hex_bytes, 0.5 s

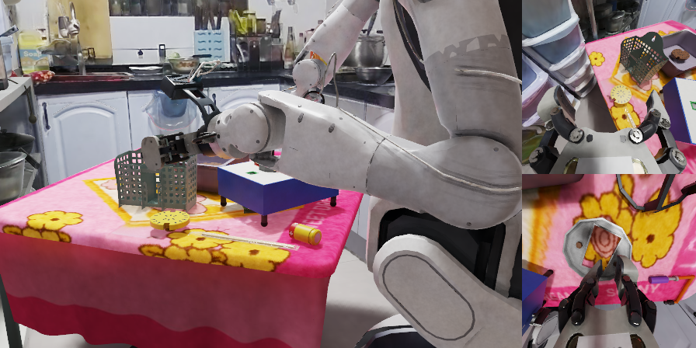R 87 335 1386, -22 97 11, 39 -1 92, 21. L -170 202 872, -73 29 62, 65 0 76, 126. Camera 395, 0 28 96, 100 0 0

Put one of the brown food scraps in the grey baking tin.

83063384E7CC8808B0CA0800800800800800800000
